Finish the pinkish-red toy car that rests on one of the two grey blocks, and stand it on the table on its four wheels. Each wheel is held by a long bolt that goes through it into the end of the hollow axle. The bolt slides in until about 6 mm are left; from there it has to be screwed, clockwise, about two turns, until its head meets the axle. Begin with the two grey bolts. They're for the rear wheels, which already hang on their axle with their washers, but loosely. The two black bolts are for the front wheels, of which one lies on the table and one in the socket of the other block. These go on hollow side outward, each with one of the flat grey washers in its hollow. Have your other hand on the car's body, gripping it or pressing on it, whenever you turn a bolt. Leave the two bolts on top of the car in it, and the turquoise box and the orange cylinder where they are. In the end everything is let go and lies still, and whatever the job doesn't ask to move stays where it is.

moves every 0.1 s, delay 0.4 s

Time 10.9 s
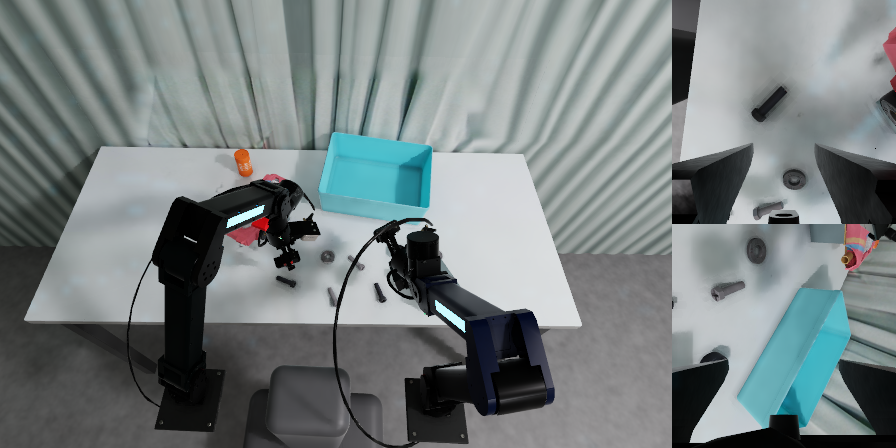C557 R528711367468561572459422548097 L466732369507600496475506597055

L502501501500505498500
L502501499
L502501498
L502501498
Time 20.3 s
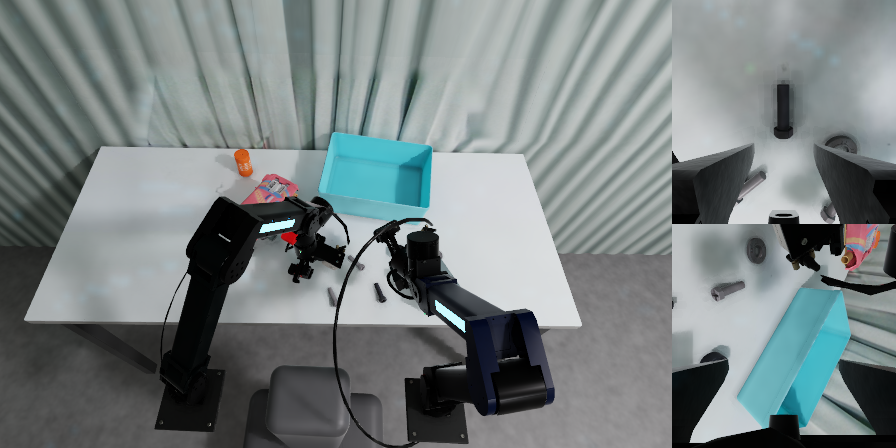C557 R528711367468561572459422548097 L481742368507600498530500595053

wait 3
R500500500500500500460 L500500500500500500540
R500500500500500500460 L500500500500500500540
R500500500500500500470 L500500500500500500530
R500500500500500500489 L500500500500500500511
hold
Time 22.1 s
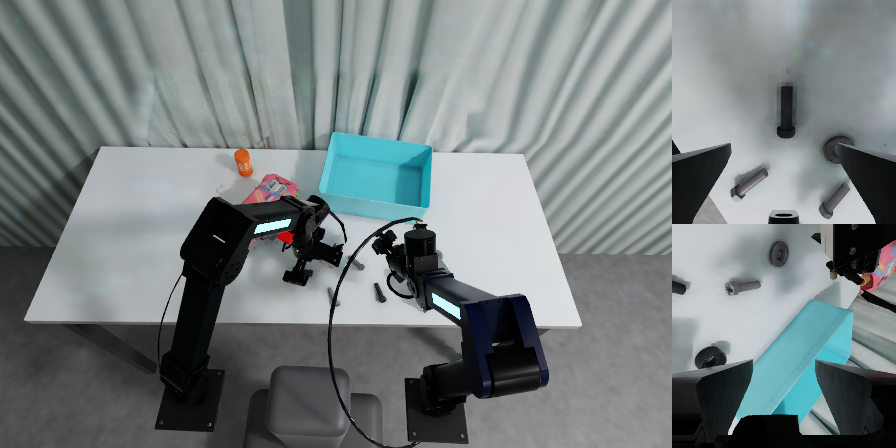C557 R527717368467567566430435531054 L478738367510599500524498597095

R491533495508452470500 L465463497507471479500
R491535493508451473500 L465469498508471479500
R491535492507450474500 L464473501509471478500
R493522492504467484500 L462482507510470477500
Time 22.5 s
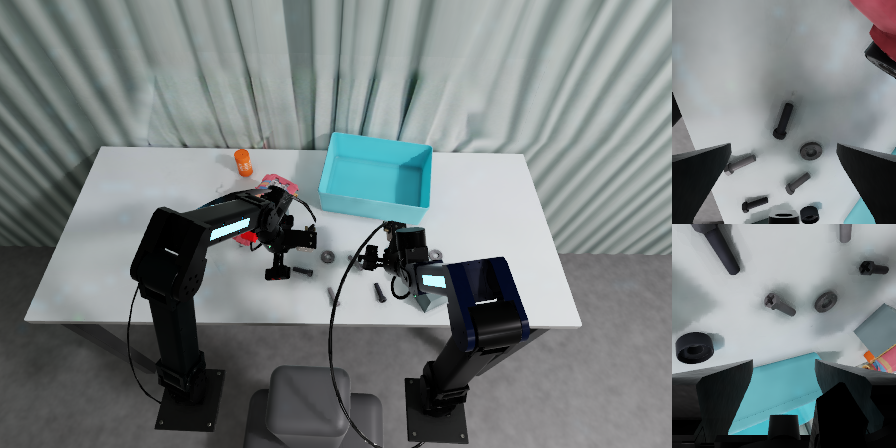C557 R524727369464576555407465488054 L466726367525596510494491599095

R496509494502484494500 L461488512511470476500
R498502496500496500500 L460495519512472477500
R498501497 L460498524514474477500
R498501497 L465501525514478480500
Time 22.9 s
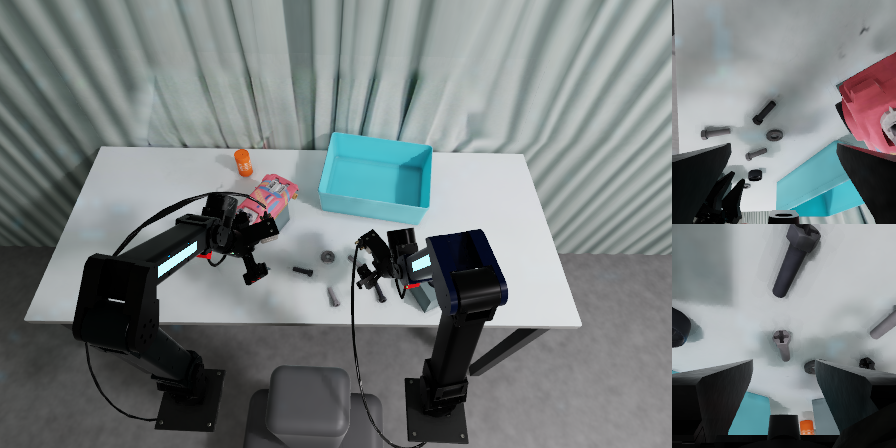C557 R522739368464584541423498436054 L451716365541586532454488588095

R498502497 L469501524514481483500
R498502497 L482501523511487489500
R499501498 L492501521508492494500
L500501516505497497500
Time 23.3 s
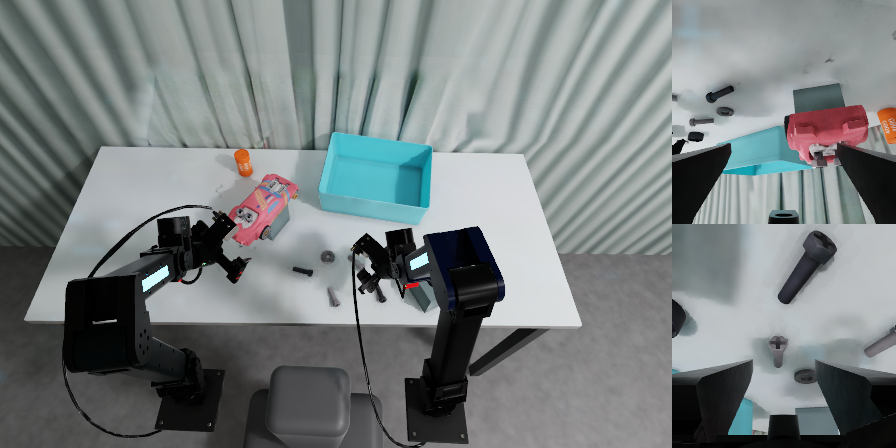C557 R521740367463584540429502430054 L436718369545568558423496564095

L502501512503499499500
L501499508
L500498505
L499498503
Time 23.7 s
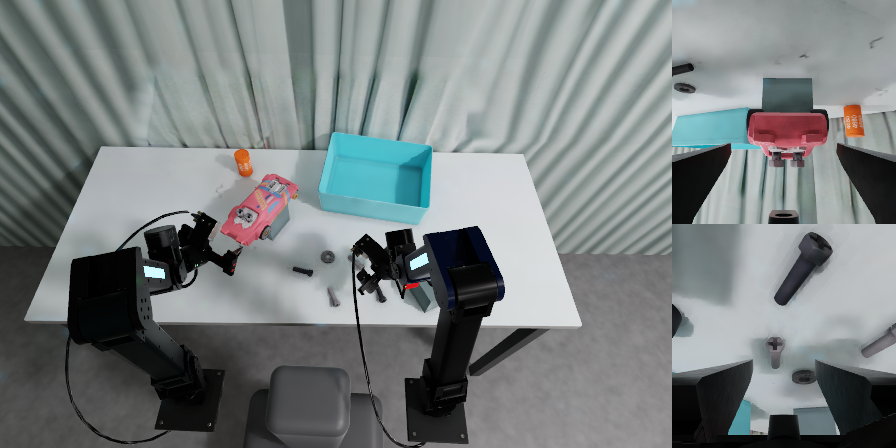C557 R521740367462584539429501429054 L430720375543556571414501551095

L499499503
L498499503
L498499503
L499499502
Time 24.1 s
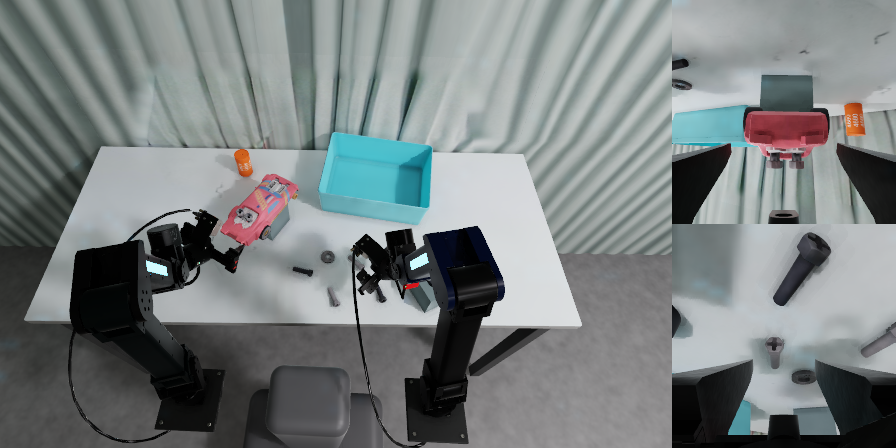C557 R521740367462584538429501430054 L430720377544554571414502551095

hold
hold
hold
hold
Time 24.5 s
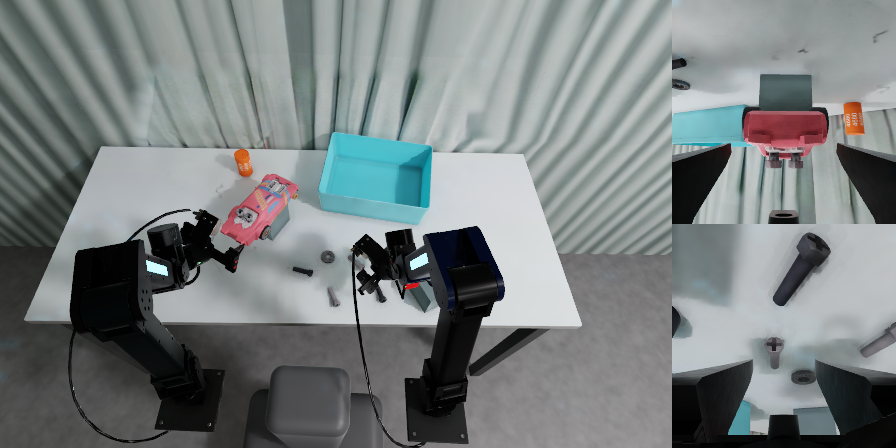C557 R521740367462584538429500429054 L430720377543554572414501551095

R496507511500499500491 L502503504
R493512521500498499491 L504505507
R494510518501498499494 L504504506
R497512511 L503503507
R499516507 L504504508
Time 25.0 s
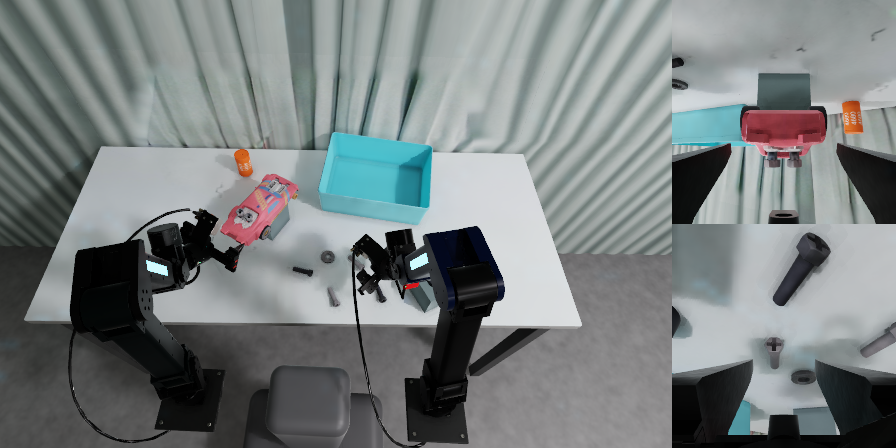C557 R521741367462584538429500429052 L430721378543554572414500551095

R499512506 L503503506
R500509505 L503503506
R501510504 L503503507
R501510502 L502503505
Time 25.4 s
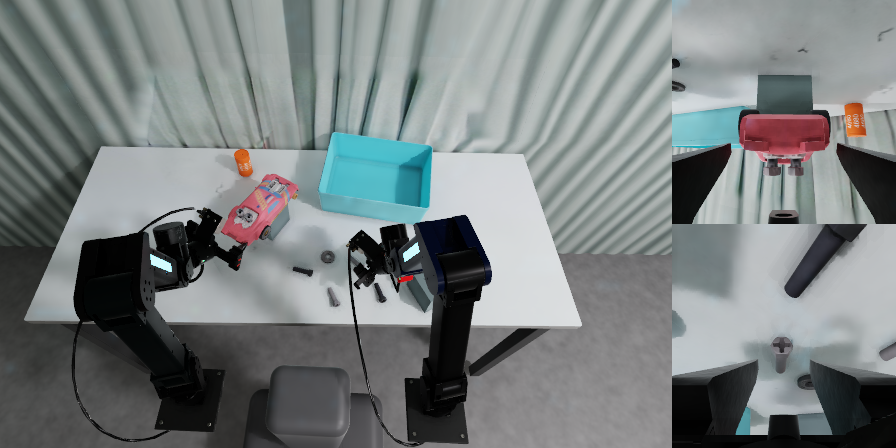C557 R519745372462585537430500428045 L432723380543554572414501551095

R501505502 L502502505
R501501502 L503503506
L503503506
L503503506
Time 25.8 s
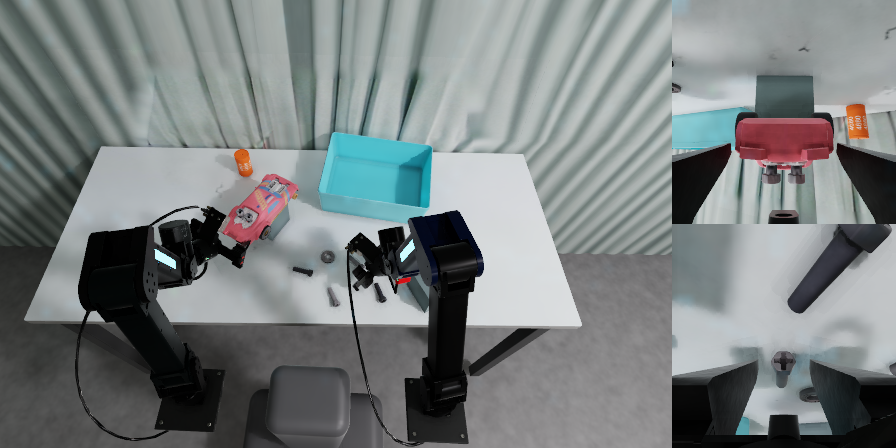C557 R518750373462585537430500428045 L433724382543554572414500551095

L503503506
L503503506
L501502503
hold
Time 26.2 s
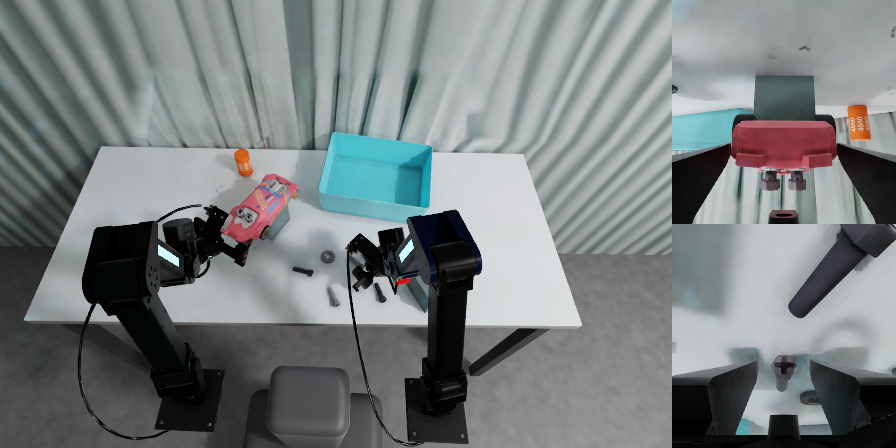C557 R518750373462584537430500428045 L434725384543554572414500551095

hold
hold
R500500500500500500460 L500501500500499500460
R500500500500500500460 L500501500501499500460
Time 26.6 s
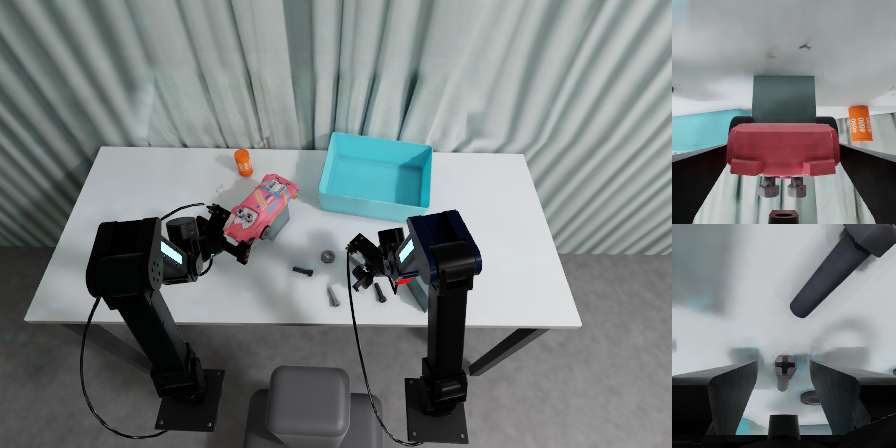C557 R518750373462584538430501428045 L435726386543554572414500551095

R500500500500500500469 L500500500501500500460
R500500500500500500480 L499500500500500500460
R500500500500500500480 L500500500500500500460
R500500500500500500480
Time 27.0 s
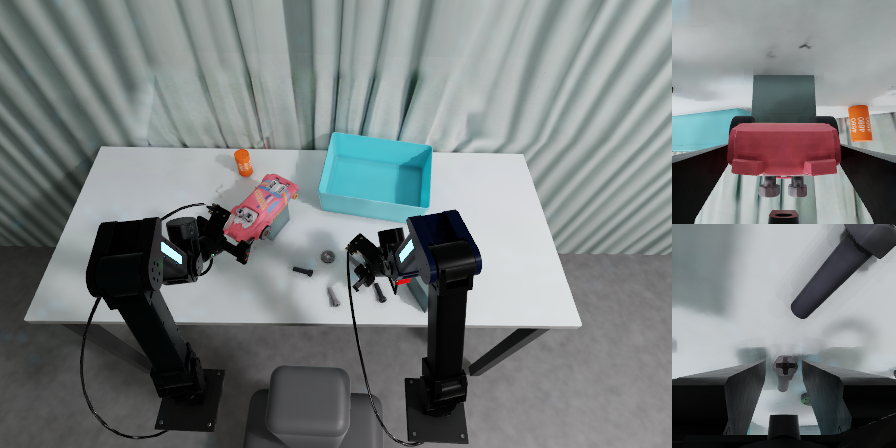C557 R518750373462584538430501428021 L435726386543554573414500550093

R500490500 L500497501499500501490
R500480500 L501493501498500502490
R500473500 L501487502497500502490
R500473499 L502482504496500503490
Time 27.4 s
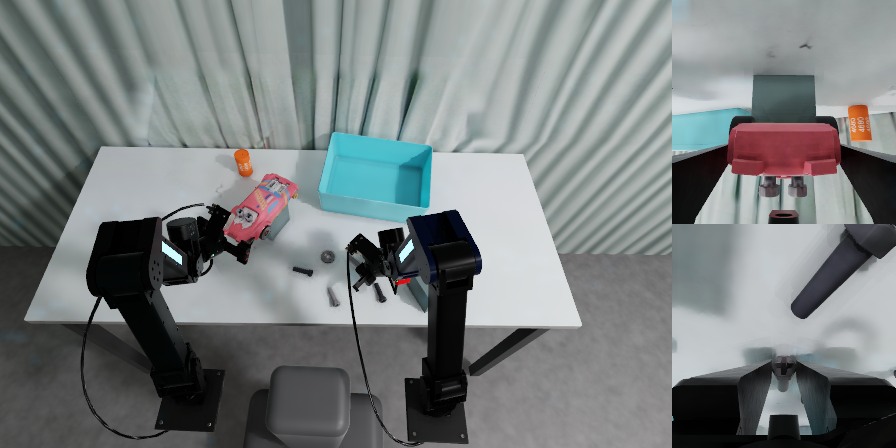C557 R518750373462584538430501428021 L435726386543554573414500550093

R500474498 L503478505496500503490
R501474498 L505475506497501503490
R501484498 L505478505
R500494498 L505482505501502500490
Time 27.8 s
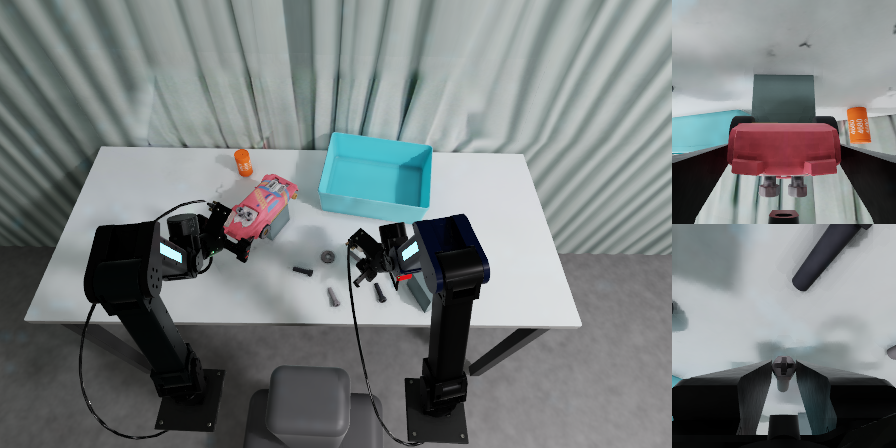C557 R518742374462584539430502428021 L435724386540559570413501549093

L504485505
L504486506503502500490
L504487507504502500490
L504488506505502499490
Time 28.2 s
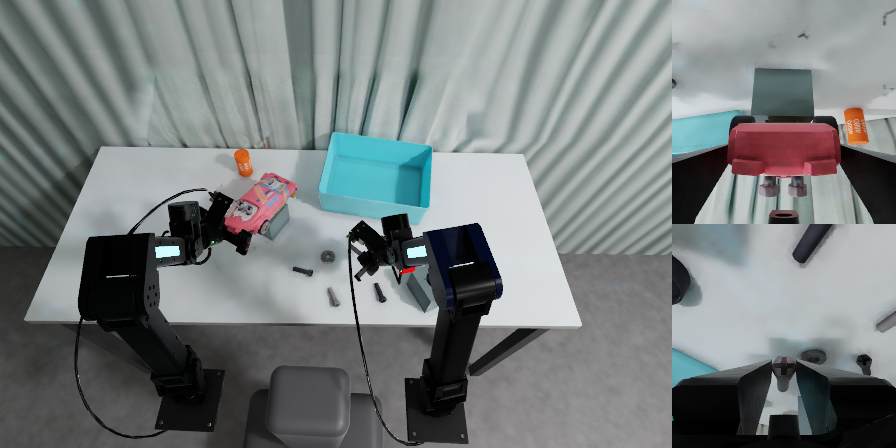C557 R518735374462584539430502428021 L435719386538565566413501549093

L503489506505502499490
L503488507505502499490
L503488507505502499490
L503490506505502499490
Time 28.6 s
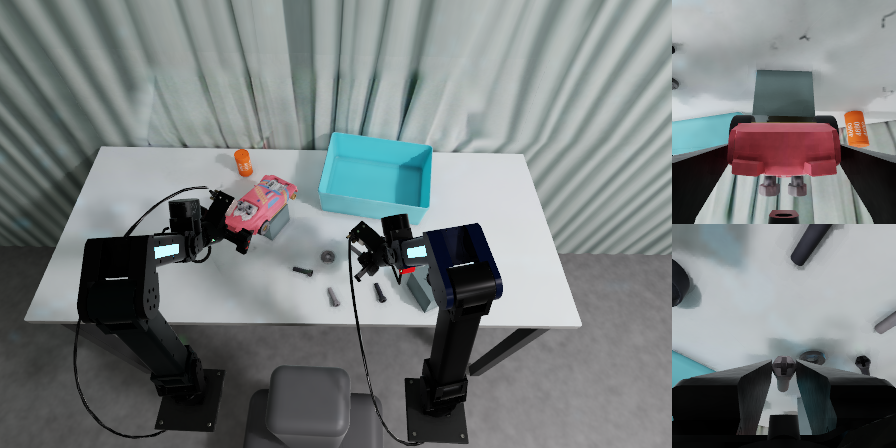C557 R518736373462584538430501428021 L435719386537567565413502548093

L503493503503502499490
L502496501
hold
hold
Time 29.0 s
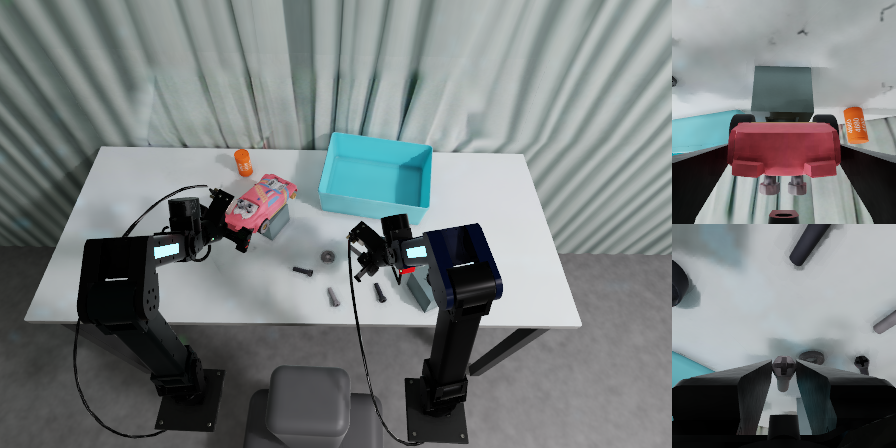C557 R518736373462585538430501428021 L435717387537565566413500549093

hold
hold
hold
hold
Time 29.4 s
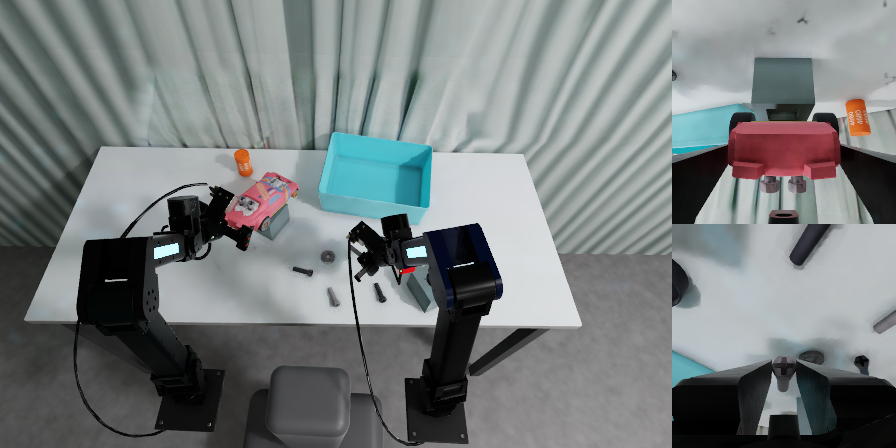C557 R518736373462585538431501428021 L436716388539563567413500550093

hold
R495496506515492492490 L501498502
R490492512530484483490 L502495503498500501490
R487483516539481478490 L504488506495500503490
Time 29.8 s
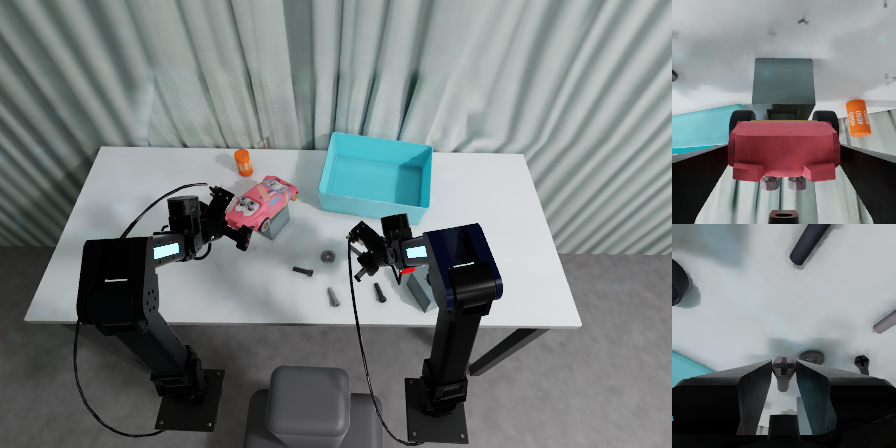C557 R518735373462584538431501428021 L436716388539563567413500550093

R488476518541483478490 L505483508492500505490
R491468513541486479490 L506481510489499507490
R491463508540488479490 L507481511487499508490
R494456502539492480490 L507484510486498509490
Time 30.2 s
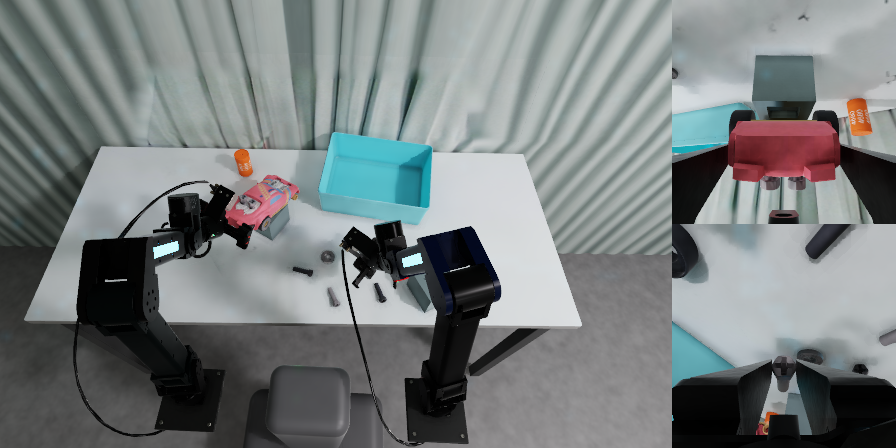C557 R515734374466580550442525422021 L437714389539565566414501551093

R495452497539494481490 L506488509486498509490
R499448491537497483490 L506491509486498508490
R502446486535500485490 L506492510486498508490
R502450486530502488490 L506494510487498508490
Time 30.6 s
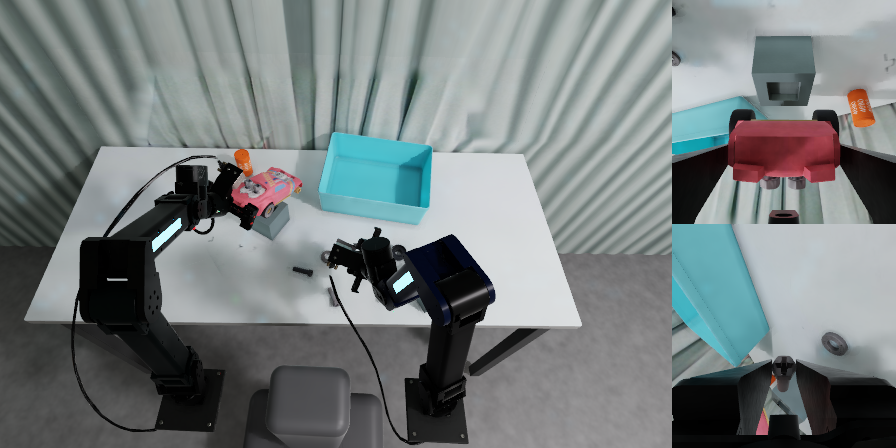C557 R511725376471556578469571437021 L440704395535573558414499552093

R500455487526503490490 L506495509487498507490
R494468494518503494490 L504496508488498507490
R489480500511503497490 L503496507489498507490
R494491502505503499490 L501492503490498506490
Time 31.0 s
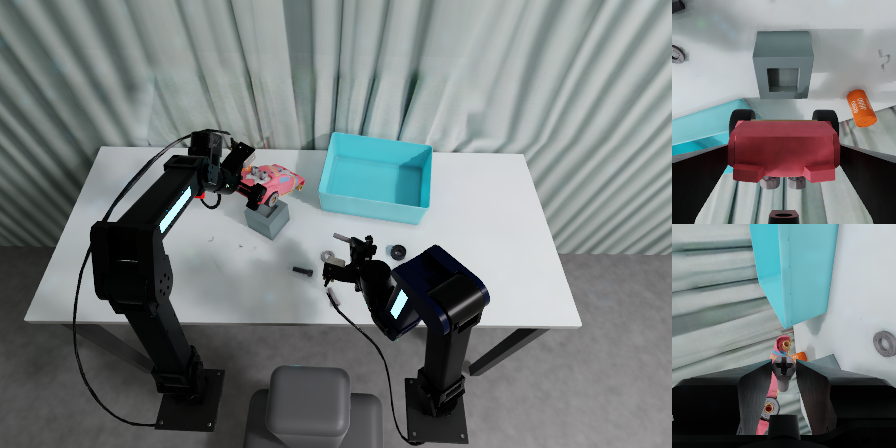C557 R509706370475520595491597477021 L444696401527584546415499552093

R500497500502503499490 L500488499491498506490
R504499500 L496482494492498505490
R503499500 L493478490493498505490
R503500500 L490478484494499504490
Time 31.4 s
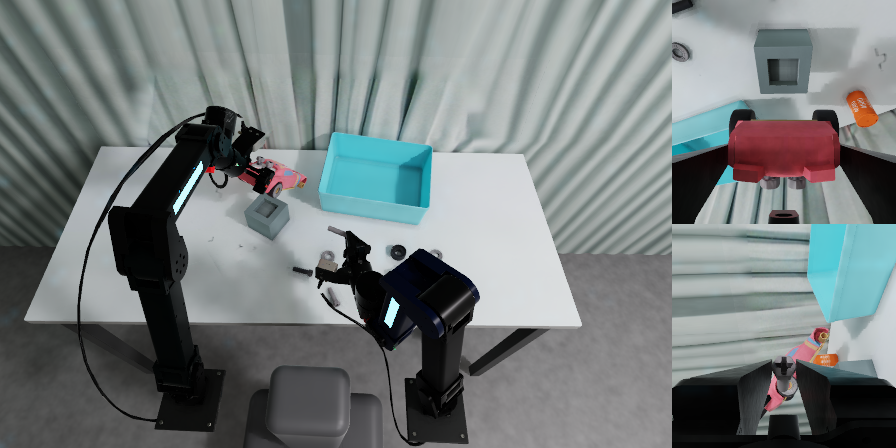C557 R505698369476506597497600493021 L447692405523590538415499552093

R503500500 L487478481495499504490
R503500500 L483483477495500503490
L481484474497502503490
L485490472497503503490
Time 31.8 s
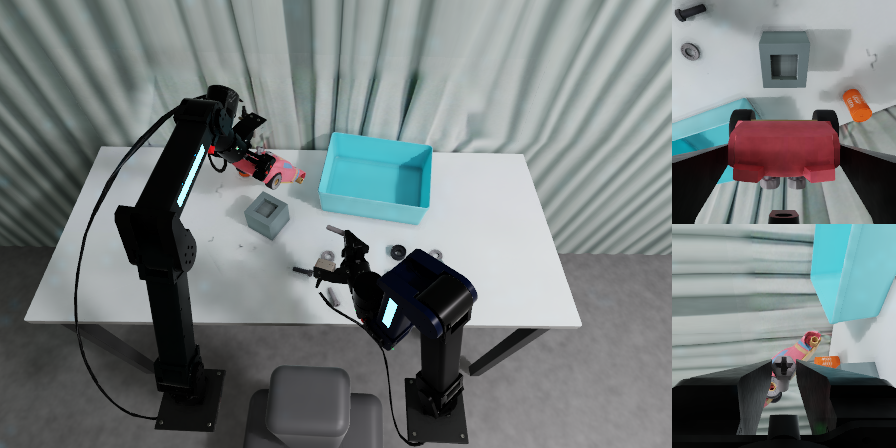C557 R505697369478505597498600494021 L447682405520592533415500552093

L490495472497503503490
L501500474497502502490
L508501477497501502490
L521500482498499502490
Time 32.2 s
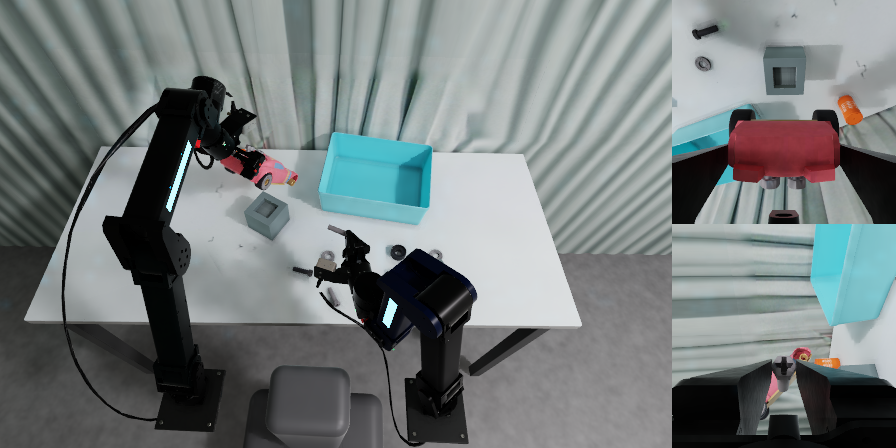C557 R506697369479505598498600495021 L442674397519593531415500553093

L528500485498496502490
L532501487498493502490
L532502488497492502490
L531504490497492503490
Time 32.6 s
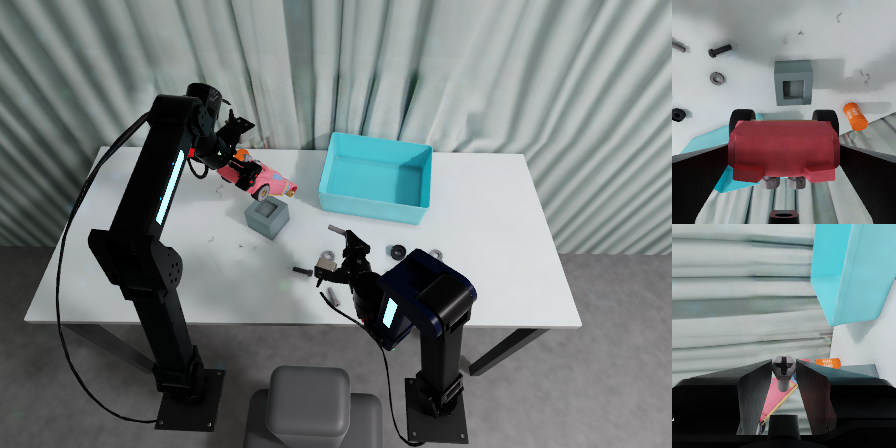C557 R506697369479505598497600495021 L444672389519594528417500556093

L531506490497491503490
L528513491497491503490
L525518492498492503490
L520524495498493504490
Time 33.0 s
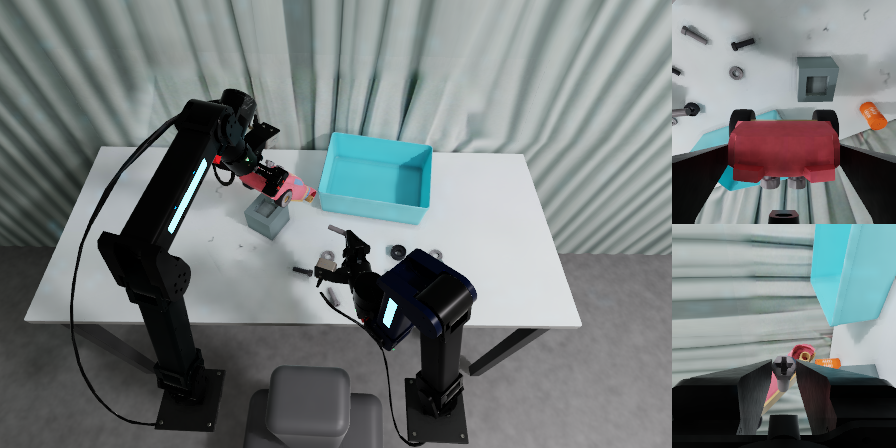C557 R506697369479505598497600495021 L458671384518594528415501553093

L518529496499493504490
L513531498500494504490
L509530500500495504490
L504521502501495503490
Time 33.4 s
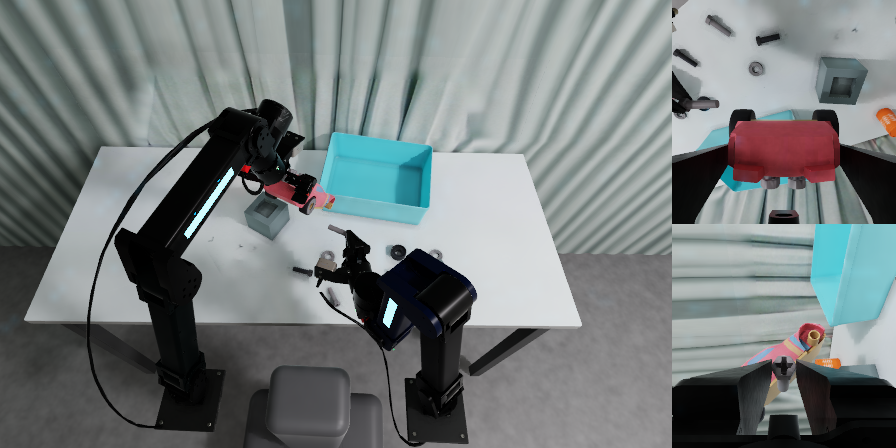C557 R506697369479505598497600495021 L471675380517595526412503547093

L500515503501496503490
L497509503501497504490
L495505503501498504490
L494504502501498504490
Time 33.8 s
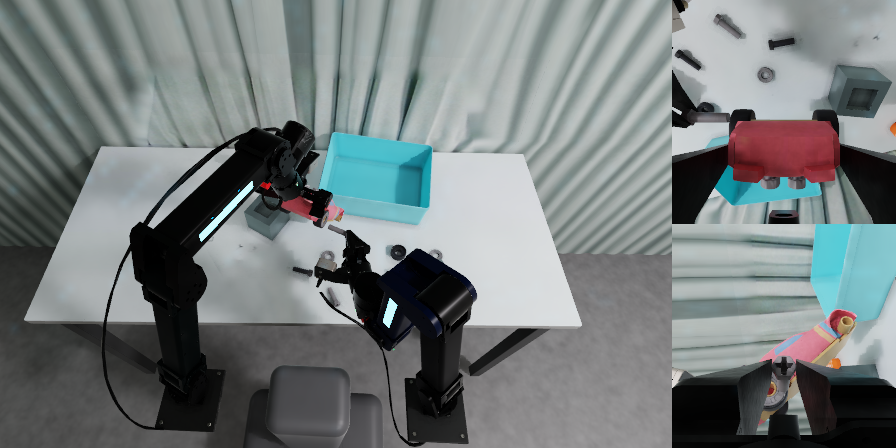C557 R506697369479505598497600495021 L478685378515596525410503544093

L494504502501498504490
L494505501500498504490
L493504501500498504490
L495503501500498504490
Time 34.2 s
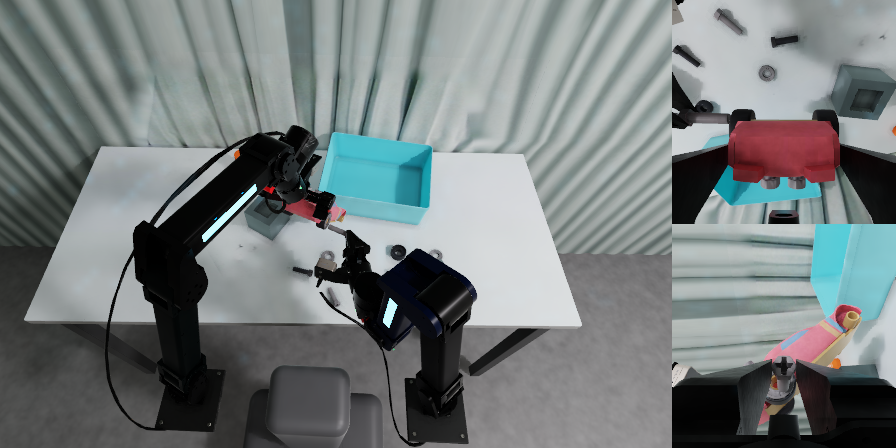C557 R506697369479505598497600495021 L479687379516595526410503543093

L496503500
L498502500
hold
hold
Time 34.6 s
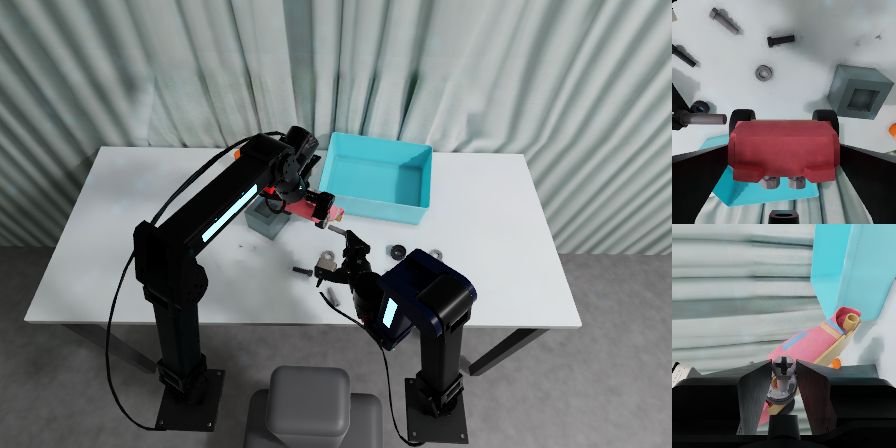C557 R506697369479505598497600495021 L478687379513596527409501542093

R499499504
R499498508500499499490
R497499508
R495500506
R493500504
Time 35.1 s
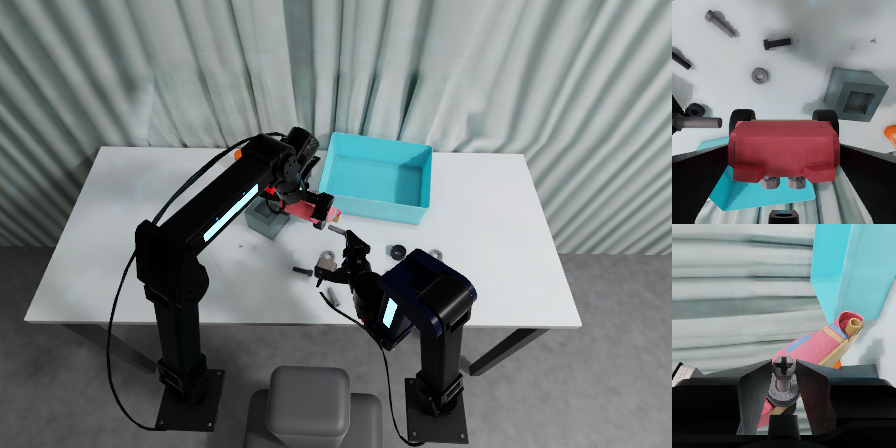C557 R506697369479504598497600495021 L477688379511596526409500541093

R492501503
R491502503
R492502503
R495502502
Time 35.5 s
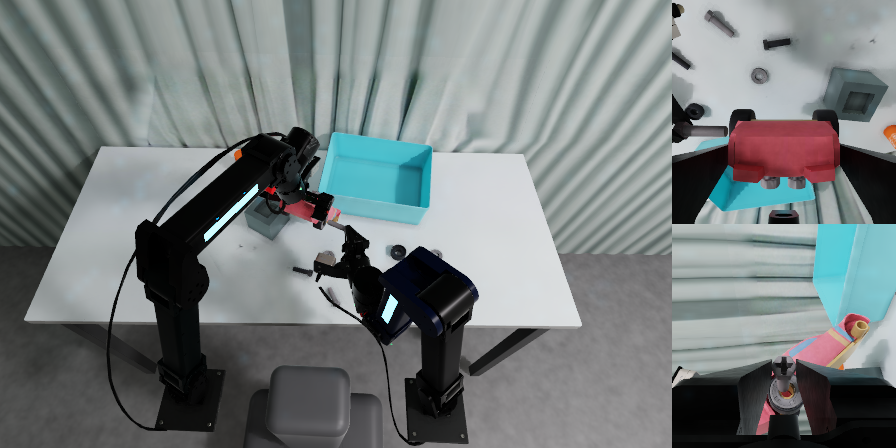C557 R505696372479504598497600495021 L477688379511596526409499541093

R494501502
R493501502 L502500499
R492501502 L502500499
R493501501 L503500498
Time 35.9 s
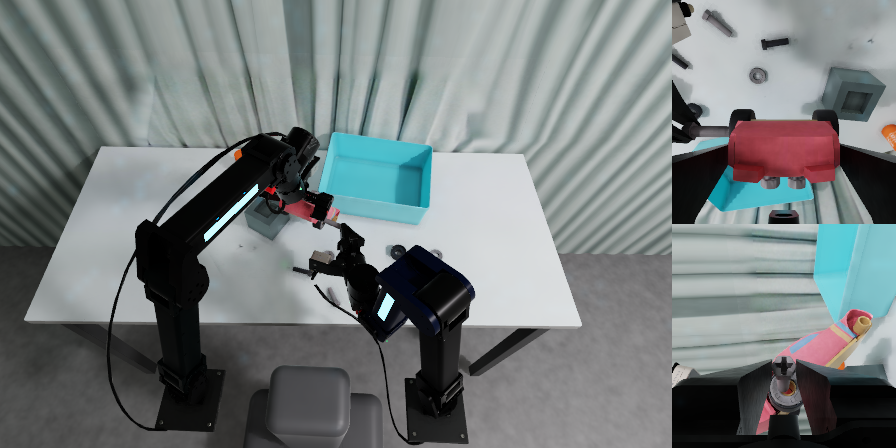C557 R503696373479504598497600495021 L477688379510596527409498541093

R494501500 L504500497
R494500499 L504500497
R494500499 L503500497
R494500499499497499490 L503500497
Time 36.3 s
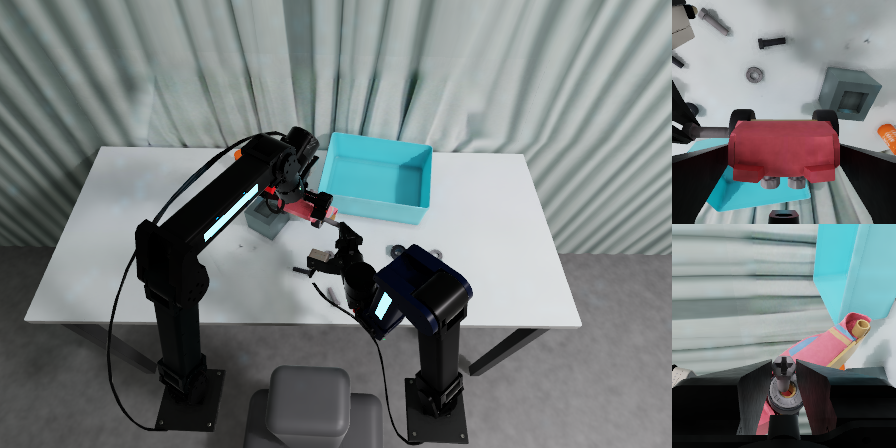C557 R502696374481505598497600495021 L476688380509596528408497540093

R494500500499497499490 L503500498
R494501500500497500490 L503500498
R494501499500497500490 L503500498
R495500499500497500490 L504500498
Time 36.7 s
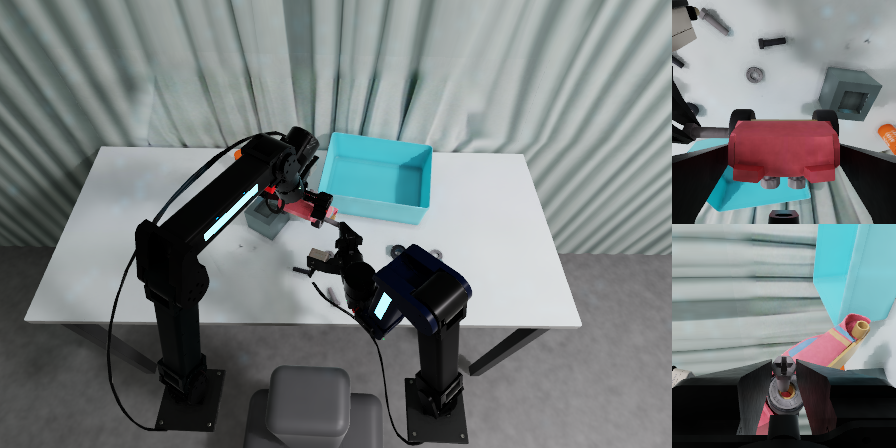C557 R502696374481505598497600495021 L476688380509596527408497540093

R495499499500497500490 L504500498
R495499499 L504500498
R496499499 L504500498
R496499499 L504500498
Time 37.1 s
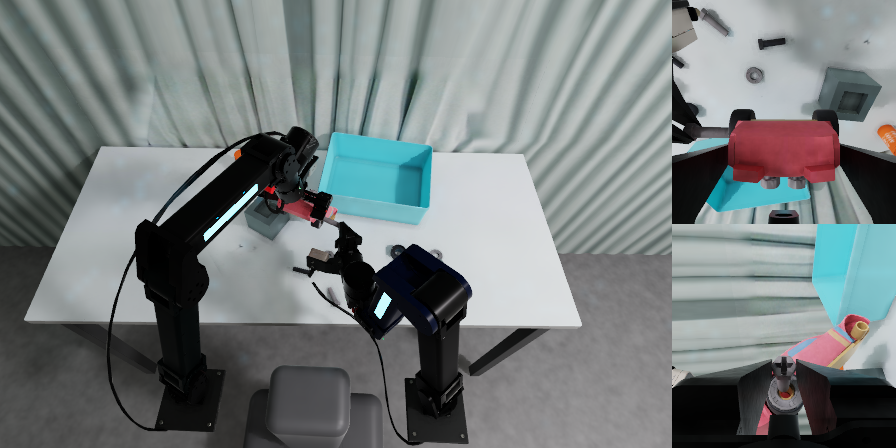C557 R502697374481505598498600494021 L476688380509596527408497539093

R496499499 L504500498
R496499499 L504500499
R496499499 L504500499
R496499500 L504500499
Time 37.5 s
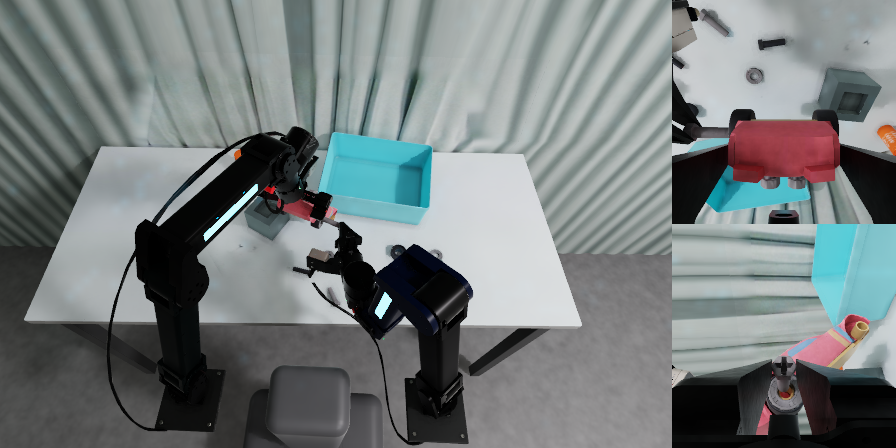C557 R502697374481506598498600494021 L476688380509596527408497539093

R496499500 L504500499
R496499499 L504500499
R497499500 L504500499
R496499500 L504500499
R500499498 L504500499
R503499496 L504499499
R505499496 L504499499
R506499497 L502499501
R507499497 L501499502
R508499496 L499499503
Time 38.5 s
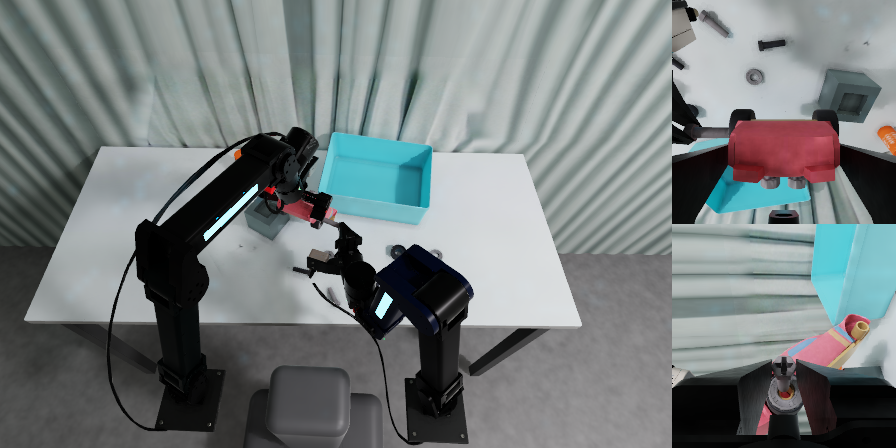C557 R502697374480506598498600494021 L476688379509596526408498540093

R506499497 L498499503
R505499499 L496499504
R512500501500506500490 L484500510504496507490
R513501502500507500490 L480500513505495508490
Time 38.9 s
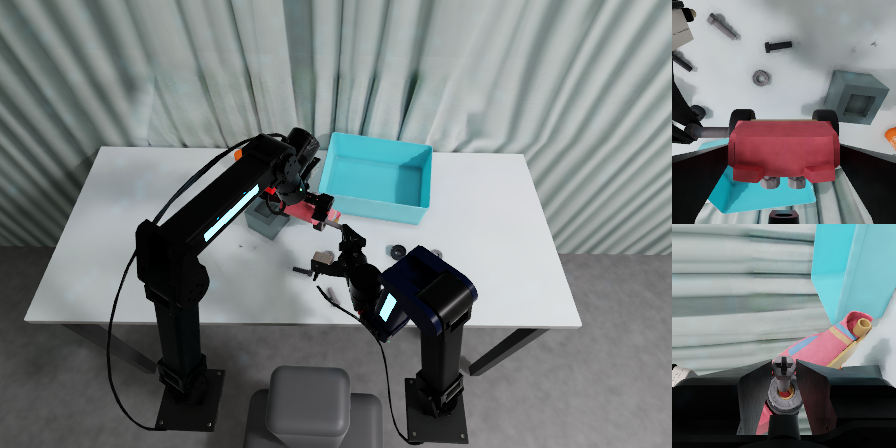C557 R504697372478506597498600494021 L478688378512596525409500541093

R514501502500507500490 L481500512505495507490
R515501502500508500490 L483500512505496507490
R514501502500508500490 L487500509504497506490
R511500502500506500490 L494500503502499504490
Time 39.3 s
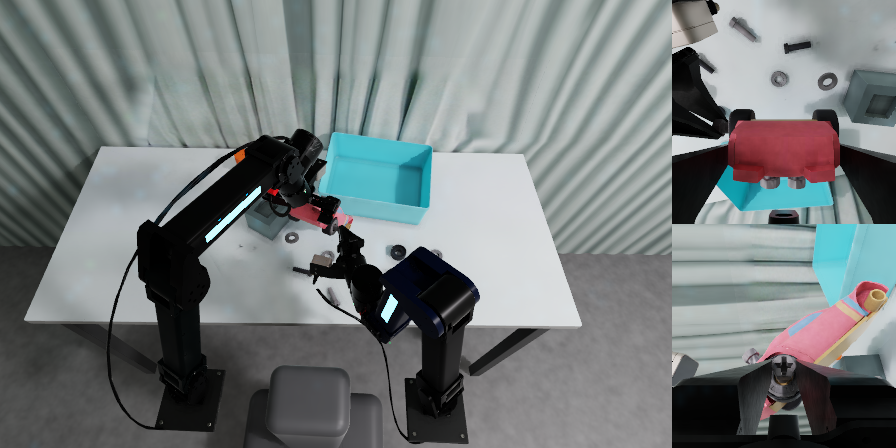C557 R501696371472505596498600494021 L482688376519596521411508544093

R508501502500505500490 L498500499
R507501502500504500490 L500501496
R505501502 L500502495
R503500501 L500502496
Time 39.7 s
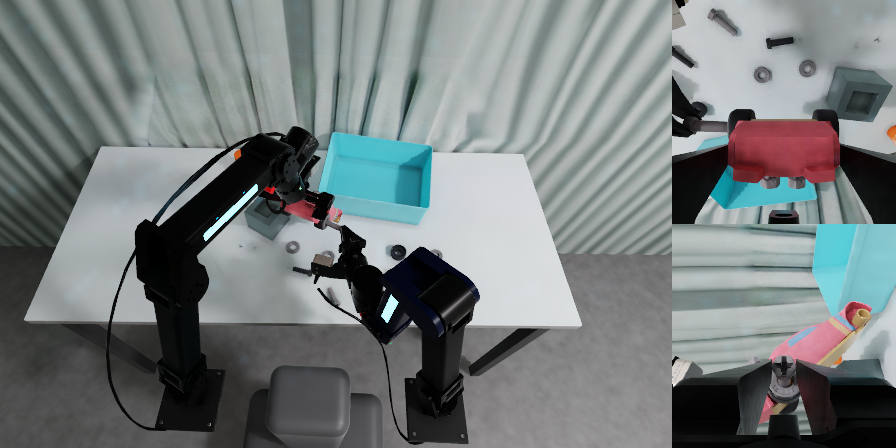C557 R503696371475505597498600494021 L478688380512596527409501541093

L500502498
L500502498
hold
hold
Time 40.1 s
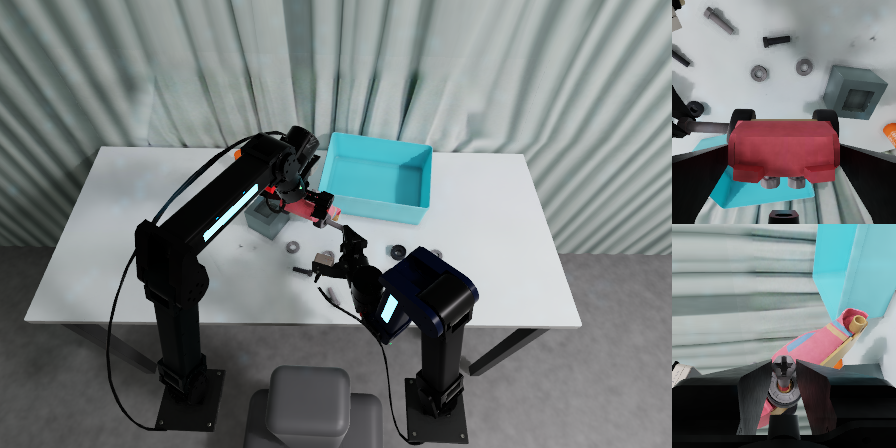C557 R504696372477505597498600495021 L477687379511596527409499541093

hold
hold
hold
R499501500499499498490
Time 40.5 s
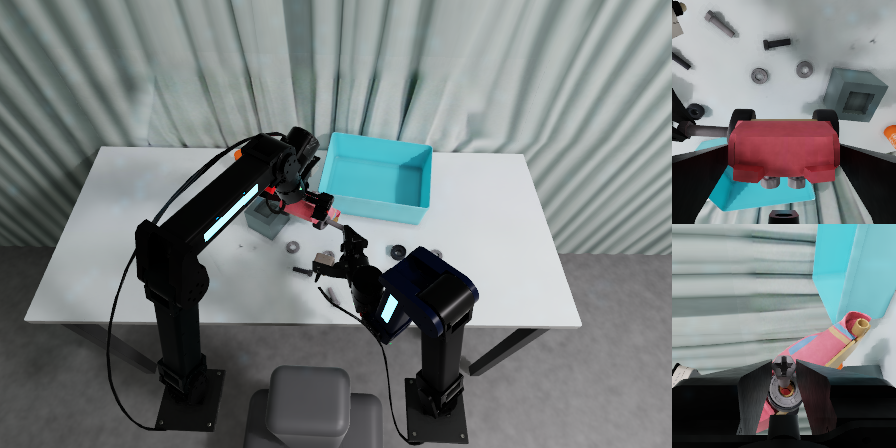C557 R504696372478505597498600495021 L477688379511596526409500541093

R498502500499497497490
R495502501499497498490
R493501502
R491501503
R491501502
R491501502
R490501503
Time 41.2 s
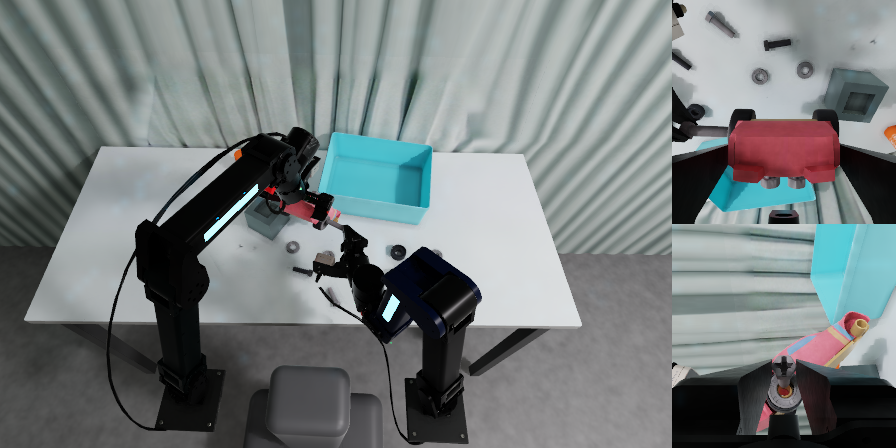C557 R504697372477506597499600494021 L477688379511596526409500541093

R491501502 L502500499
R493500500 L503500498
R494500499 L504500497
R494500499 L504500497
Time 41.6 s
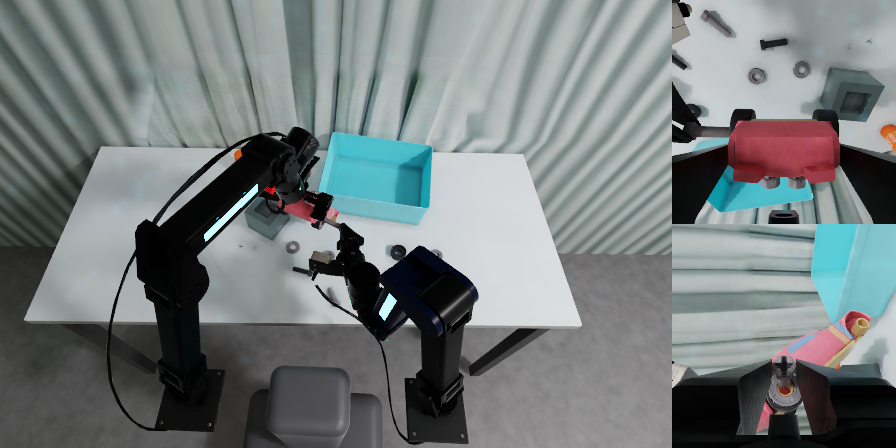C557 R502697373477506597499600494021 L477688379510596527409498540093

R494500499 L504500497
R493500499 L504500497
R494500499 L503500498
R494500499 L503500498
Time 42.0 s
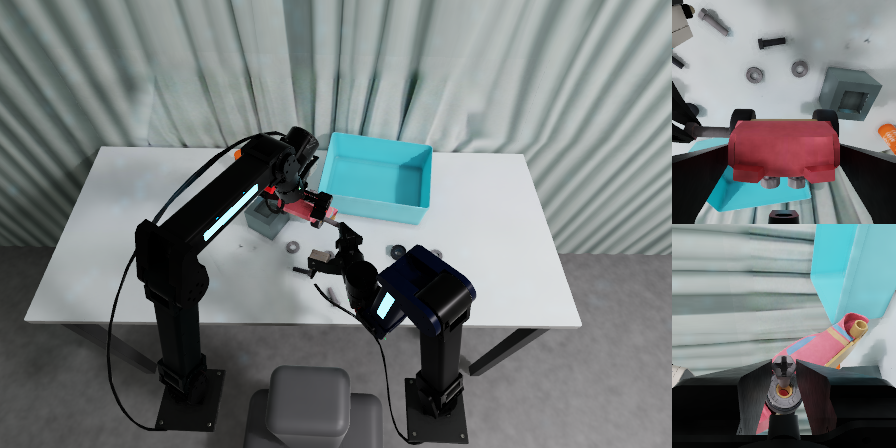C557 R502697374479506597500600493021 L476688380509596527408497540093

R495499499 L504500498
R495499499 L504499498
R495499499 L504499498
R495499499 L504500498
R495500499 L504500498
R496500499 L504500498
R496499499 L504500498
R496499500 L504500498
R496500499 L504500498
R496500499 L504500498
R496499499 L504500498
R496499500 L504500498
R496500499 L504500498
R496499499 L504500499
R500499498 L504499498
R503499497 L504499498
R505499496 L505499499
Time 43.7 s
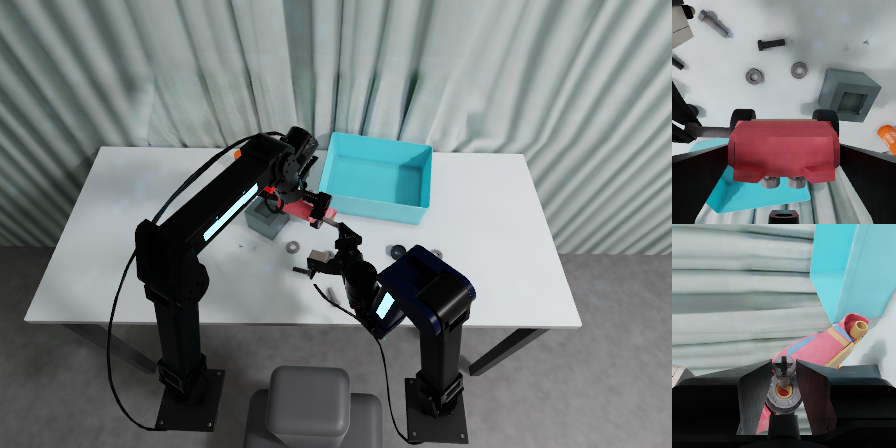C557 R501697374478507597500600493021 L476688380509596527408497540093

R507499496 L504499500
R507499496 L502499501
R508499497 L500499502
R506499498 L499499503
R505500499 L497499504
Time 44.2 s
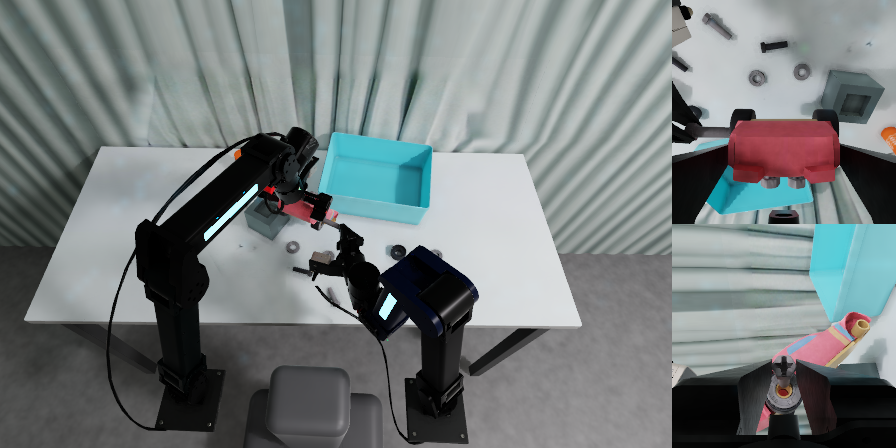C557 R502697373476507597500600493021 L477688379510596525409499541093

R504500500 L496499504
R504500500 L496499504
R503500500 L496500503
R503500500 L496500503
